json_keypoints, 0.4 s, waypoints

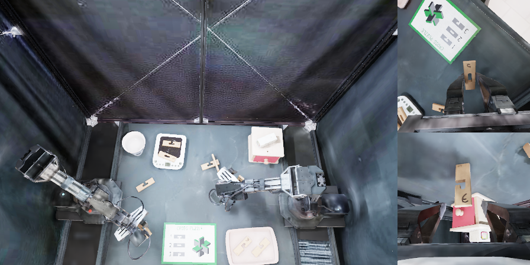R 106 -185 93, 41 -47 -78, 76 65 1, 57. L -124 238 77, -21 -38 -90, -72 68 -12, 28. Camera -222 7 1257, 43 0 -90, 2 -100 1
{"right": {"points": [56.3, -128.3, 186.2, 76.7, -209.8, 92.4, 135.3, -160.2, 93.4]}, "left": {"points": [-99.0, 283.1, 185.0, -141.2, 254.2, 73.9, -106.4, 221.3, 79.6]}}

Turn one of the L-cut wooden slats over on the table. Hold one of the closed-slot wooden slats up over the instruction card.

{"right": {"points": [47.6, -134.0, 162.2, 86.4, -218.9, 77.3, 137.5, -159.7, 77.5]}, "left": {"points": [-98.9, 283.3, 184.9, -130.9, 244.8, 75.3, -116.5, 231.1, 77.7]}}
